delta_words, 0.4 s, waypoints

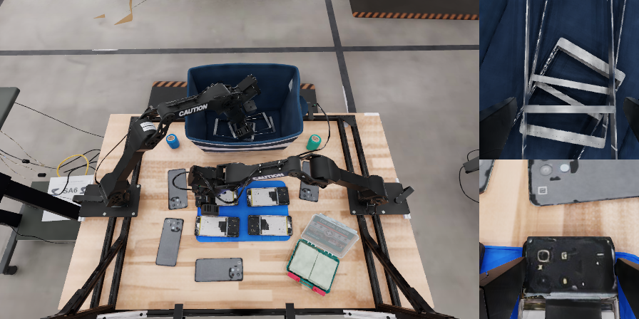R -148 907 265, -53 85 -3, -4 0 100, 66. L 5 843 549, 28 94 19, 38 7 -92, 78. Camera 928, -1 91 42, 100 1 0

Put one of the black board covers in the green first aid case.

R right 16 up 34 near 10 ccw 3 tipright 1 close 6 L left 3 up 65 near 11 tipright 2 open 1
